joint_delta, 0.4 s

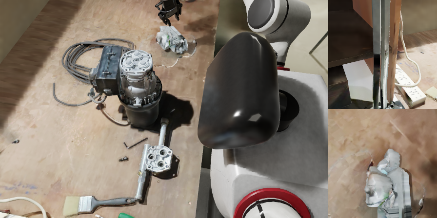R joints 34 46 -105 -82 -105 -111 238, 257 -520 169, -13 -33 -93, -70 -63 32, 31. L joints 23 -81 18 102 72 106 -141, 236 417 264, 75 -33 -57, -40 -92 0, 63. Camera 142 238 736, 10 -53 -84, -98 -19 0

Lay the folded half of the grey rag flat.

R419515489510454664467501
